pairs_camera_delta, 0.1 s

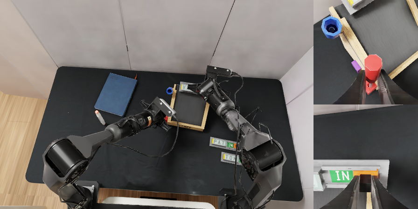R 219 -58 933, 22 -4 97, 96 21 -21, 13. L 34 27 935, 56 -20 80, 68 67 -30, 14. Camera 1012, 1 -41 -91

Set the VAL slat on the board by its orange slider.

R: position x=-3 y=-6 z=+3 rotation rx=+1.0 ry=-0.6 rz=-0.3 grip=-13 | L: position x=+0 y=+0 z=+0 grip=-14
